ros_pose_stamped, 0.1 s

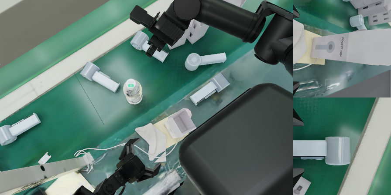R 467 -153 78, 21 9 -97, 39 -92 0, 71. L 149 94 125, 7 -82 -57, -100 -9 0, 98. Camera 173 91 950, 16 -11 -98, -58 -82 0
right_pose: {position: {x: 0.4671, y: -0.1526, z: 0.0784}, orientation: {x: -0.974, y: -0.198, z: -0.111, w: 0.021}}
right_gripper: {position: 0.0708}
left_pose: {position: {x: 0.1488, y: 0.0938, z: 0.1246}, orientation: {x: 0.653, y: -0.599, z: 0.343, w: 0.312}}
left_gripper: {position: 0.0977}

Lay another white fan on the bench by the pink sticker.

right_pose: {position: {x: 0.4723, y: -0.1533, z: 0.0786}, orientation: {x: -0.978, y: -0.177, z: -0.106, w: 0.016}}
right_gripper: {position: 0.0702}
left_pose: {position: {x: 0.1488, y: 0.0937, z: 0.1247}, orientation: {x: 0.653, y: -0.599, z: 0.343, w: 0.312}}
left_gripper: {position: 0.0984}
